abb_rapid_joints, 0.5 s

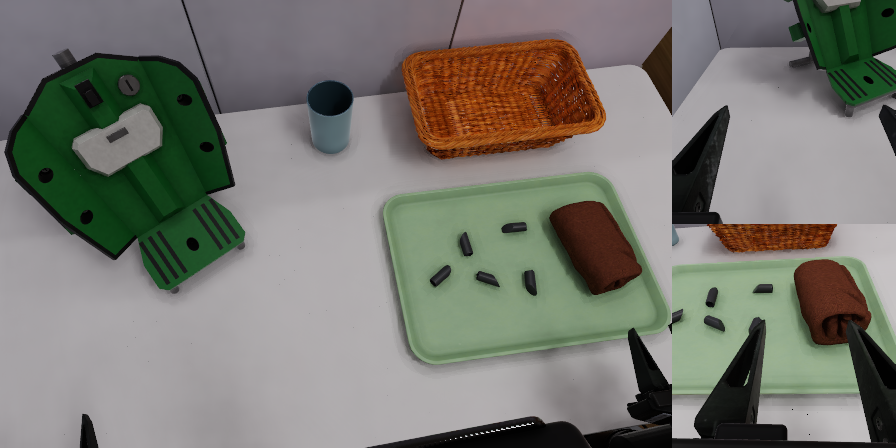R joints 2 11 -8 6 -1 2, 129 -333 128, 99 -2 -14, -3 -100 -5, 48. L joints -3 6 -2 -8 6 1, 132 341 151, 100 4 2, 4 -100 -3, 92. Camera 69 47 674, 43 -7 -90, -16 -99 0
T_ROB_R: MoveAbsJ [1.6,10.6,-7.6,5.8,-0.5,1.6], vmax, fine, tool0;
T_ROB_R: g_MoveTo 48.3;
T_ROB_L: MoveAbsJ [-2.9,6.0,-2.3,-7.6,6.5,0.9], vmax, fine, tool0;
T_ROB_L: g_MoveTo 92.4;

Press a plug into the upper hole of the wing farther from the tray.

T_ROB_R: MoveAbsJ [1.2,34.9,-23.4,18.2,2.7,3.7], vmax, fine, tool0;
T_ROB_R: g_MoveTo 32.0;
T_ROB_L: MoveAbsJ [-14.0,29.3,-8.1,-25.5,15.5,1.6], vmax, fine, tool0;
